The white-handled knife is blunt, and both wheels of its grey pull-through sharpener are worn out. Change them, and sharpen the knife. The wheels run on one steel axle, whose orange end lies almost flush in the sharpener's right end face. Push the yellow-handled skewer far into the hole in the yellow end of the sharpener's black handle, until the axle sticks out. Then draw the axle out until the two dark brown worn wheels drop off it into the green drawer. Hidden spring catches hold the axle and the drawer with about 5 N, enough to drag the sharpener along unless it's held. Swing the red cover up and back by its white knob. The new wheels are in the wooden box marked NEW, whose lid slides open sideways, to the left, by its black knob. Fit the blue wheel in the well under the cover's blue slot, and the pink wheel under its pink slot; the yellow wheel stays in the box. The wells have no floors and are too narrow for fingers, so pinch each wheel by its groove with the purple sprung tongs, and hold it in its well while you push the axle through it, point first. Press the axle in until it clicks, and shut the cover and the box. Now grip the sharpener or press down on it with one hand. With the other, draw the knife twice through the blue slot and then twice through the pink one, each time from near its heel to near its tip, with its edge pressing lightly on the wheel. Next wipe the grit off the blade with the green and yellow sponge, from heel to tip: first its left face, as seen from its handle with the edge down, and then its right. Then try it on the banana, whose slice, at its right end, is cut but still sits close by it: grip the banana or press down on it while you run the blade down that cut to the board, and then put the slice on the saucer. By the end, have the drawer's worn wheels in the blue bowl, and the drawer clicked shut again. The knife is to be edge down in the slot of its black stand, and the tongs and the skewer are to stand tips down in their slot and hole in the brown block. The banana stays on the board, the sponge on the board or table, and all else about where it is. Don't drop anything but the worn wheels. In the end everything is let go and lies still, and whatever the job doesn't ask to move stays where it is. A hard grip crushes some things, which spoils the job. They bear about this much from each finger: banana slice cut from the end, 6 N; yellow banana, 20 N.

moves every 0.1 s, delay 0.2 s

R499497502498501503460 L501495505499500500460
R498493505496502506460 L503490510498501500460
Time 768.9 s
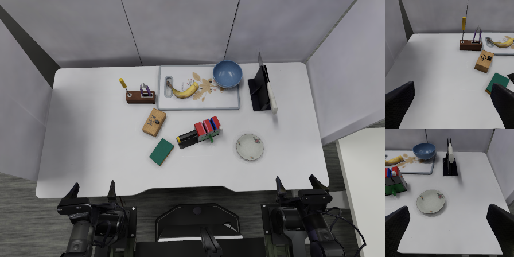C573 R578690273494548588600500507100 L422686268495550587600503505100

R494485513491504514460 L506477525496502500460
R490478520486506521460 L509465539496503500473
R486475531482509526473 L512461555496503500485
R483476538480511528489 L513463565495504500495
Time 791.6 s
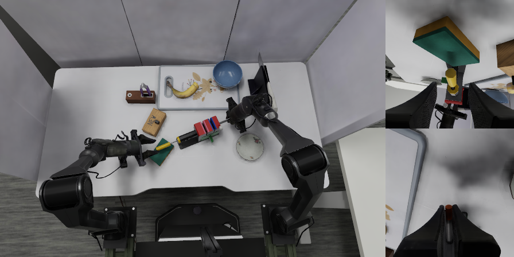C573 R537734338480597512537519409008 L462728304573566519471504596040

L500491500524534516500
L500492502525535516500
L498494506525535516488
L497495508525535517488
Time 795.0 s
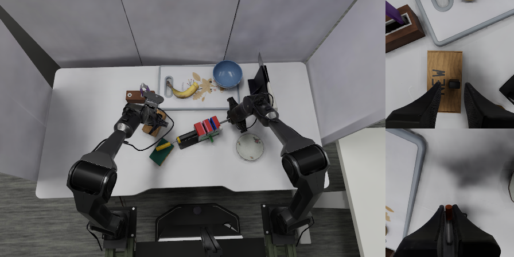C573 R537734338480597512537518409008 L459730337513596524591498458029

hold
R500500500500500500521 L501506501
R500500500500500500521 L502512501
R500500500500500500516 L501520502
L500526502
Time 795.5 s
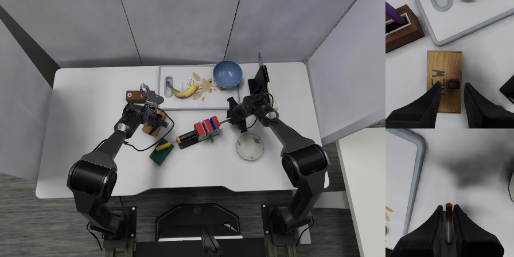C573 R538734338481597511537518409025 L459731337514596525591498458029

R500492501 L491521505
R500485501 L483512509
R499473500501498499500 L476505512
R498464501503496499500 L472502514
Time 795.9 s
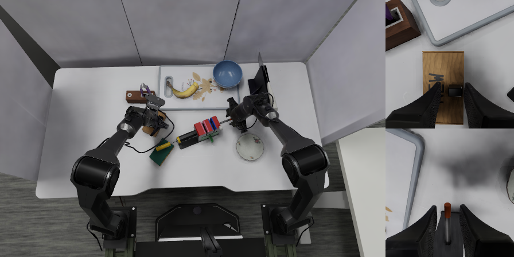C573 R538733337481598510538517409027 L458737338513596524590499456029

R496466498506488497500 L474501515
R495472495508482495500 L476500514
R491479491511474493500 L481500510
R490483490512470491500 L485500508
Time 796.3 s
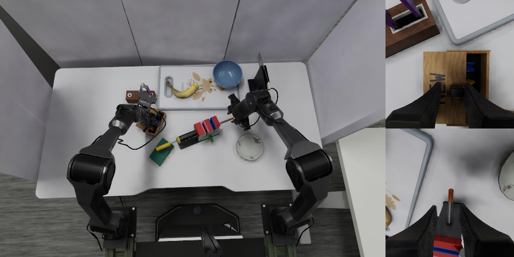C573 R537723336481597513546520414027 L449737342513596525590499456029

R490488488513468490500 L491500505
R490490488513467490500 L496500503
R490491489514466490500 L498493502
R489490491514465491500 L499486501
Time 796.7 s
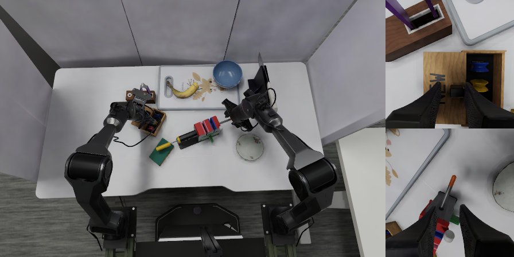C573 R534717331485597519577523441027 L446737343514596524590498456029

R489490491515465490500 L499471501
R489489491515465490500 L500456501
R489489491515466490500 L500452512503491500528
R489489491514466490500 L500454521505484500528
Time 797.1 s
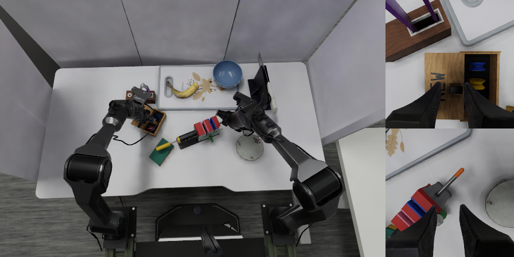C573 R531714326487596526595520477027 L447729344514596524590498457034

R488491491514466490500 L500461533508476498516
R488491491514467490500 L501466540511471496500
R488494493514469491500 L502477540510473495500
R488496494513471492500 L502489537509476495500
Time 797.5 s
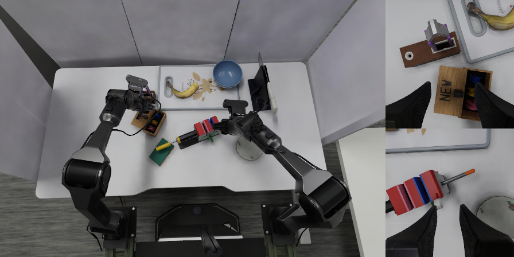C573 R529712322486594532599511511027 L446717352509593535597500476056

R489503500510480495500 L501502528506485496500
R490508505507488498500 L500510521503492498500
R492506507504494500500 L500509513502496499500
R493504506503497500500 L500504508
